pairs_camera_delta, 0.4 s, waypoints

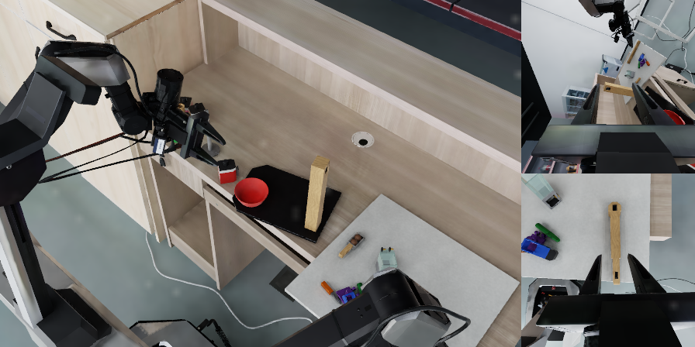R 301 352 1030, 44 5 90, 78 47 -41, 41. L -91 -45 1114, 75 54 -37, -28 78 57, 52. Camera 1073, 0 -66 -75

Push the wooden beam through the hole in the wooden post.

R: position x=+3 y=+2 z=+0 rotation rx=+0.0 ry=+0.3 rz=+0.1 grip=-1 | L: position x=+21 y=+65 z=+18 rotation rx=+5.4 ry=+14.6 rz=+2.0 grip=-7
